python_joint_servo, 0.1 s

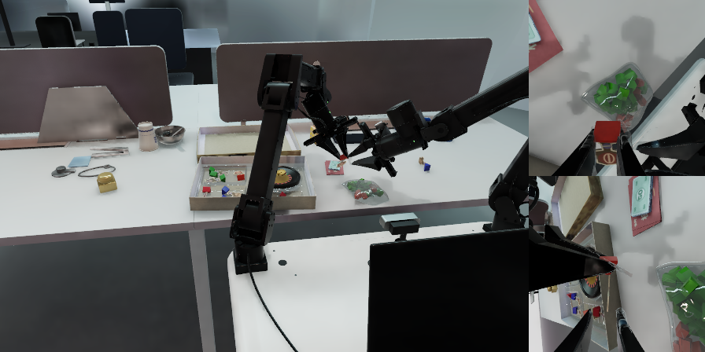R joints 52 75 34 8 7 78, 250 -13 107, 58 58 -56, -23 -55 -80, 23. L joints -33 124 109 -76 32 4, 305 0 94, -35 -46 -82, -46 -68 58, 20. Camera -619 366 559, 87 -13 -48, -15 -99 0
right.servo_j([0.902, 1.305, 0.600, 0.144, 0.128, 1.360])
right.gripper.move(0.023)
left.servo_j([-0.572, 2.164, 1.902, -1.319, 0.563, 0.063])
left.gripper.move(0.020)

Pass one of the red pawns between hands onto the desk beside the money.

right.servo_j([0.892, 1.355, 0.614, 0.182, 0.118, 1.354])
right.gripper.move(0.024)
left.servo_j([-0.574, 2.161, 1.900, -1.318, 0.564, 0.063])
left.gripper.move(0.008)
